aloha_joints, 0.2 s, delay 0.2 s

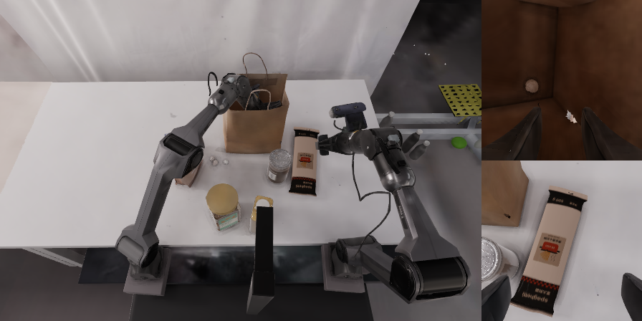R joints 11 62 -55 2 56 -4, 267 -251 238, 55 8 -83, 14 -99 0, 86. L joints -36 136 -131 -25 71 -36, 422 -74 127, 5 -48 -87, 8 -87 48, 29. Camera -183 14 900, 51 0 -86, 0 -100 0
[-0.628, 2.369, -2.290, -0.428, 1.245, -0.620, 0.28, 0.198, 1.084, -0.966, 0.036, 0.974, -0.067, 0.83]

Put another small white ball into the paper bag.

[-0.628, 2.358, -2.281, -0.432, 1.238, -0.613, 0.29, 0.198, 1.084, -0.966, 0.036, 0.974, -0.067, 0.82]
